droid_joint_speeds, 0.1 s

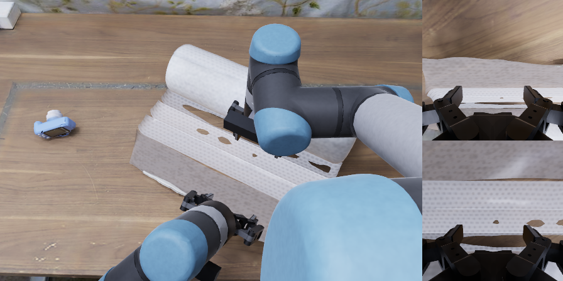R joints -178 -67 107 -130 -90 -150, 558 -97 63, 0 0 -100, 47 88 -1, 85. L joints -240 -73 146 -197 -71 154, 409 -38 66, 54 -30 -79, 48 88 0, 85. Camera 109 -3 790, 53 1 -85, 1 -100 0

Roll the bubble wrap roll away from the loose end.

[0.00, -0.09, -0.06, 0.15, 0.00, 0.00, 0.00, -0.05, -0.26, 0.04, 0.23, 0.03, -0.04, 0.00]
